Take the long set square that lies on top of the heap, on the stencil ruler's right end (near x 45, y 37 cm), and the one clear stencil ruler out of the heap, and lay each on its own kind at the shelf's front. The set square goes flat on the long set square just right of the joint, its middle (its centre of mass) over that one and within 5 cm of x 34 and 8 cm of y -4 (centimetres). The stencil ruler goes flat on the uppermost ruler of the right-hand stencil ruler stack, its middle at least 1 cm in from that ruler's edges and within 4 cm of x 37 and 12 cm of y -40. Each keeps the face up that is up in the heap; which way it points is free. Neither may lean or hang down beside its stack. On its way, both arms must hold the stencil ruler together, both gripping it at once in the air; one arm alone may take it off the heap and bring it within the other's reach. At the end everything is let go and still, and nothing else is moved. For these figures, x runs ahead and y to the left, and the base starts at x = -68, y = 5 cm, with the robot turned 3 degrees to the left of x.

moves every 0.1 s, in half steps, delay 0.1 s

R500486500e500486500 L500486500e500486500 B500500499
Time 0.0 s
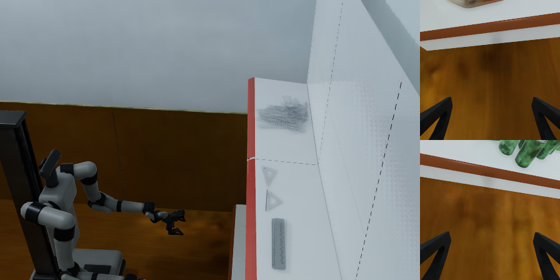C534 R459974577574565482496477403089e343921596 L467976720573568507491519402089e351920717

R502468502e500472500 L496478498e498472500
R502456502e500460500 L496466498e498460500
R502454500e500458500 L498460498e500458500
R502454502e500456500 L498460498e500456500
R502454500e500456500 L496462498e498456500
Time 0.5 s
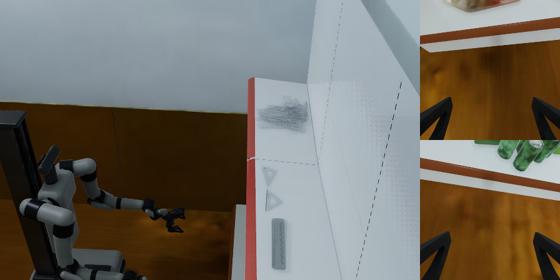C534 R459967577574565482496477403089e343915596 L467970720573568507491519402089e351915717

R502452500e500456500 L496460498e498456500
R502454500e500456500 L498460498e500456500
R502454500e500456500 L498460498e500456500
R502454500e500456500 L498460500e500456500
R502454500e500456500 L498460500e500458500
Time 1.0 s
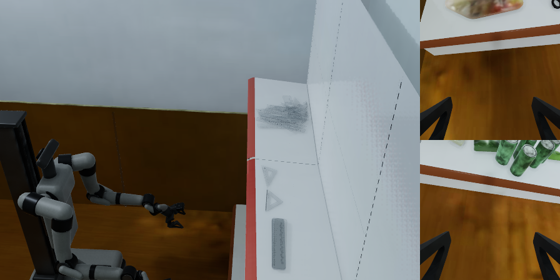C534 R459958577574565482496477403089e343906596 L467961720573568507491519402089e351906717

R502454500e500458500 L498460498e500458500
R502452500e500456500 L498460498e500458500
R502452500e500456500 L498460498e498456500
R502452500e500456500 L498460498e498456500
R502452500e500456500 L496460498e498456500
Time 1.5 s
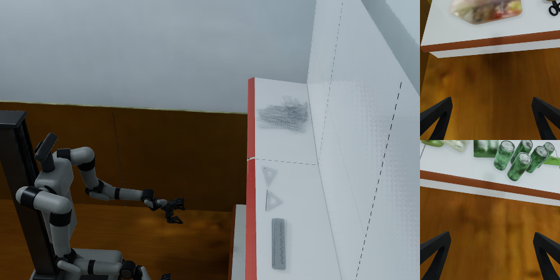C534 R459951577574565482496477403089e343898596 L467953720573568507491519402089e351898717

R500454500e500456500 L496460498e498456500
R500454500e500456500 L498460498e500456500
R502454500e500456500 L498460498e500456500
R500454500e500458500 L498458498e500458500
R502454500e500458500 L498458500e500456500
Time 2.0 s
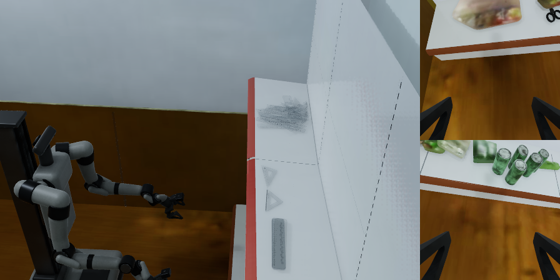C534 R459941577574565482496477403089e343889596 L467943720573568507491519402089e351888717

R500454500e500456500 L498460500e500456500
R500454500e500456500 L498460500e500456500
R500454500e500456500 L498458500e500456500
R502454500e500458500 L500458500e500456500
R502454500e500458500 L500458500e500456500
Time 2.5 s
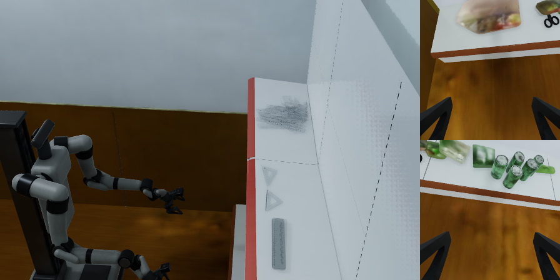C534 R459932577574565482496477403089e343880596 L467935720573568507491519402089e351880717

R500454498e500458500 L498458498e500458500
R500454498e500456500 L498460498e498456500
R500454500e500456500 L498460500e500456500
R500454500e500456500 L498458498e500456500
R500454500e500456500 L498460498e500456500
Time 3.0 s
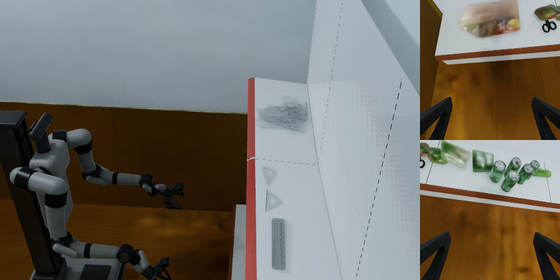C534 R459923577574565482496477403089e343871596 L467926720573568507491519402089e351871717

R500456498e500456500 L498460498e500456500
R500456500e500458500 L498460500e500458500
R502454500e500458500 L498460500e500458500
R500454500e500458500 L498458498e500458500
R500454500e500456500 L498458498e500456500
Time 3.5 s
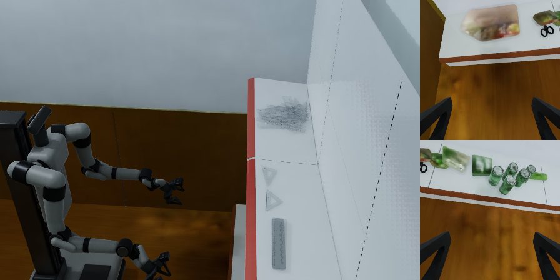C534 R459915577574565482496477403089e343862596 L467917720573568507491519402089e351862717

R500454498e500456500 L500458500e500456500
R500456500e500456500 L498458500e500456500
R500456500e500456500 L498458500e500456500
R502454500e500456500 L498460500e500456500
R502452500e500458500 L498460500e500456500
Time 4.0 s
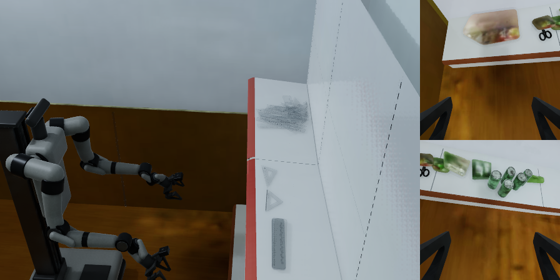C534 R459906577574565482496477403089e343854596 L467908720573568507491519402089e351853717

R502452500e500458500 L498458498e500458500
R502454500e500456500 L498458498e500456500
R500454500e500456500 L498460500e500456500
R502452500e500456500 L500458500e500456500
R500454500e500456500 L500458500e500456500
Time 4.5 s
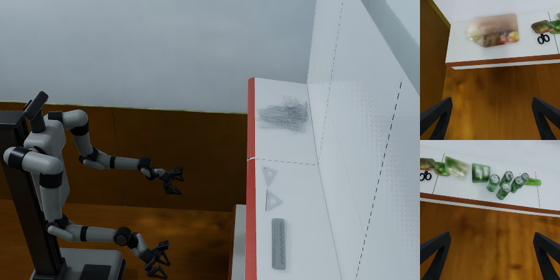C534 R459897577574565482496477403089e343845596 L467900720573568507491519402089e351845717

R500454500e500458500 L498458500e500456500
R500454500e500456500 L498460498e500458500
R500456500e500458500 L498460498e500458500
R500456500e500456500 L498458498e500456500
R500456500e500456500 L498458500e500456500
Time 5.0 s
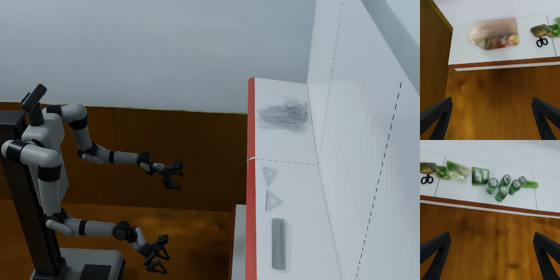C534 R459888577574565482496477403089e343836596 L467891720573568507491519402089e351836717

R500454500e500456500 L498460500e500456500
R502454500e500458500 L498460498e500456500
R502454500e500458500 L500458500e500458500
R502454500e500456500 L498458500e500456500
R502454500e500456500 L498458498e500456500
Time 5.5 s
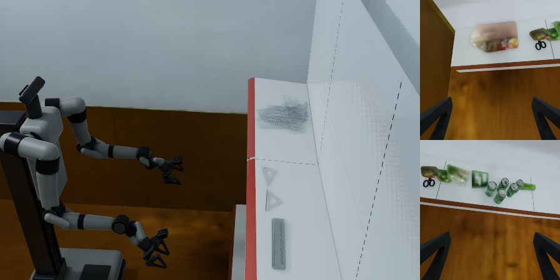C534 R459880577574565482496477403089e343828596 L467882720573568507491519402089e351828717

R502452500e500456500 L498458500e500456500
R502464500e500468500 L498472498e500468500
R502478500e500482500 L498486498e500482500
R500492500e500494500 L498496500e500492500
R500496500e500496500 Le500496500
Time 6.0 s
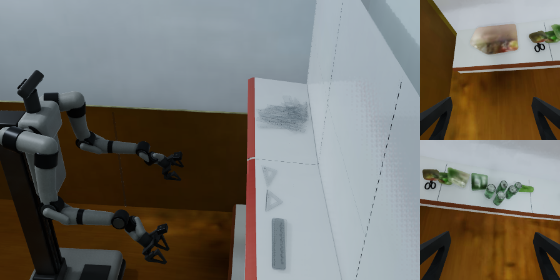C534 R459874577574565482496477403089e343822596 L467877720573568507491519402089e351821717

R500496500e500496500 Le500496500
Re500496500 Le500496500
R500496500
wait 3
R500484500e500484500 L500484500e500484500
R500470500e500470500 L500470500e500470500
R500460500e500460500 L500460498e500460500
R500456500e500456500 L500456498e500456500
R500456500e500456500 L500456500e500456500
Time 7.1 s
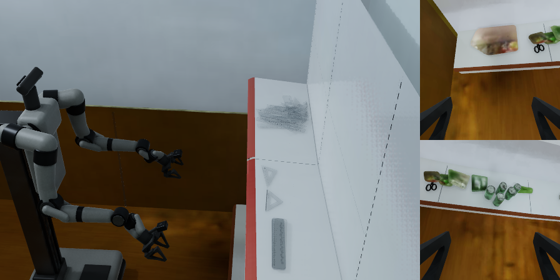C534 R460869577574565482496477403089e343817596 L467872720573568507491519402089e351817717

R500456500e500456500 L500456500e500456500
R500456500e500456500 L500456500e500456500
R500456500e500456500 L500456500e500456500
R500456500e500456500 L500458500e500456500
R500456500e500456500 L500458500e500456500
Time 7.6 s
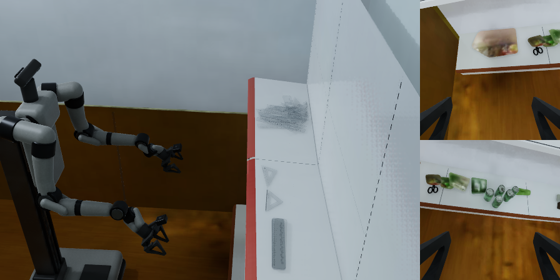C534 R460861577574565482496477403089e343809596 L467864720573568507491519402089e351809717

R500468500e500468500 L500470500e500468500
R500484500e500484500 L500484500e500484500
Re500494500 L500494502e500494500
Re500496500 Le500496500
Re500496500 Le500496500
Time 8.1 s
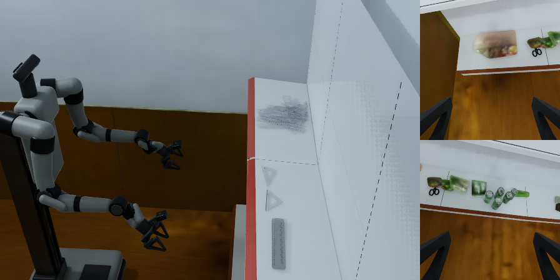C534 R460856577574565482496478403089e342804594 L467859720573568507491519402089e351804719

Re500496500 Le500496500
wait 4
R498484500498494502500 L496486502502506502500
R494472500496488504500 L492472504504514504500
R490450499494480506500 L489450509508524507500
R486440499495474510500 L483440513511530511500
R486432497493472512500 L481430515513534511500
R486430495491470513500 L483426517513536511500
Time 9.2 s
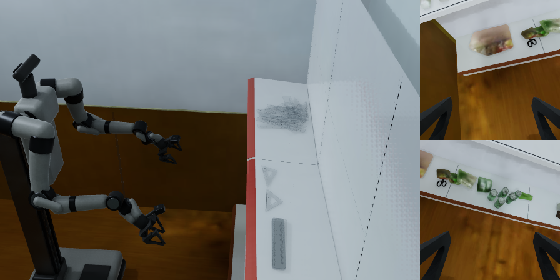C534 R456846577571570492515474404089e340799584 L464848723568573498470524408089e349798731

R488422497491468511500 L483424517513536511500
R486422493489468511500 L481426519515534511500
R486424495489468511500 L479428517515536511500
R486424497491470511500 L479428515513536511500
R486422495491470511500 L481426519513534511500
